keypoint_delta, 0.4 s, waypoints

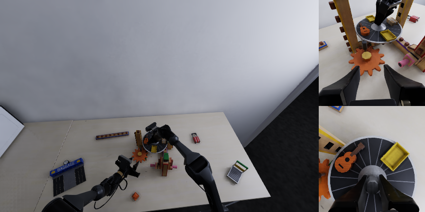R -11 859 498, -24 93 29, 76 -1 65, 20. L -137 853 332, 42 51 76, 88 -2 -47, 44. Camera 971, 2 72 69, 100 -2 0

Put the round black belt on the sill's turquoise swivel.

R500508501509500504489501488 L500500500504500498496500502
